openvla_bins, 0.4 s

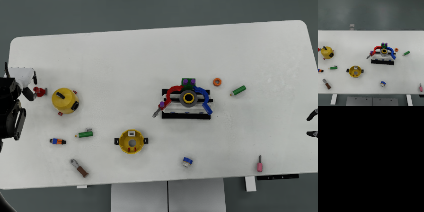R 400 54 758, -80 7 60, 18 -92 34, 31, tips -42 124 188, -44 174 205, -49 122 151, -69 128 142, -89 134 133. L -430 -60 986, 17 28 95, -11 -95 30, 35, tips 37 94 198, 41 163 211, 44 111 155, 65 115 148, 87 119 142. Camera 959, 0 -30 -95

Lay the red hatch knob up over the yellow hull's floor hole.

128 128 128 128 128 128 97 128 128 128 128 128 128 128 128 128 128 128 128 128 128 128 128 129 131 128 128 128 100 128 128 128 128 128 128 128 128 128 128 128 128 128 128 128
